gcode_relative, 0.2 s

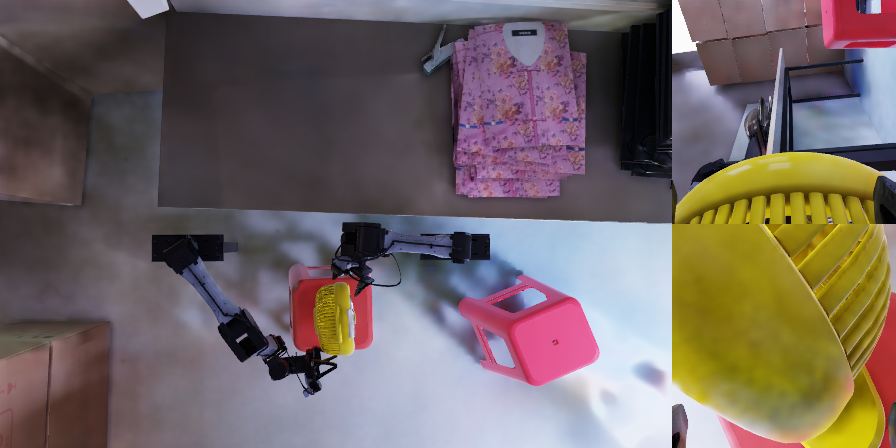R -126 -79 -163, -86 40 -33, 51 70 -50, 98. L -374 -34 -140, 11 -99 6, 13 -4 -99, 97. Camera 10 5 1487, 4 -3 -100, 0 -100 3

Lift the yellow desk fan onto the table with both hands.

T1 G91 G1 X-7.1 Y5.9 Z-0.5 A0.3 B0.6 C1.5 S98.2
T2 G91 G1 X8.4 Y-1.4 Z-0.6 A0.4 B0.0 C3.8 S98.2
